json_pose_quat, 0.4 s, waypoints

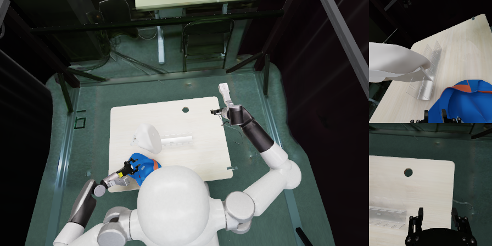R 519 -265 279, 52 10 -85, 12 -99 -4, 58. L 299 245 105, 54 -70 -46, -81 -29 -52, 28. Camera 68 -42 1275, 37 -2 -93, -10 -100 -2
{"right": {"position": [0.519, -0.265, 0.279], "rotation": [0.037, -0.960, -0.051, -0.271], "gripper": 0.058}, "left": {"position": [0.299, 0.245, 0.105], "rotation": [0.075, 0.615, -0.592, 0.515], "gripper": 0.028}}

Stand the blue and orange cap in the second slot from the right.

{"right": {"gripper": 0.059}, "left": {"position": [0.255, 0.295, 0.089], "rotation": [-0.085, 0.557, -0.722, 0.402], "gripper": 0.029}}
